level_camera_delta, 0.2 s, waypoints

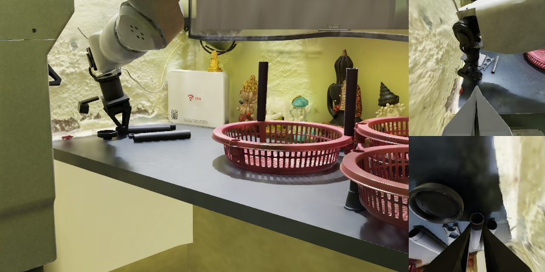R -230 269 1498, 21 96 19, -33 -11 94, 22. L -368 125 1341, 66 39 65, 70 1 -71, 0. Camera 293, 0 19 98, 100 0 0

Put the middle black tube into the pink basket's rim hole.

R501503498499500500478 L500500500
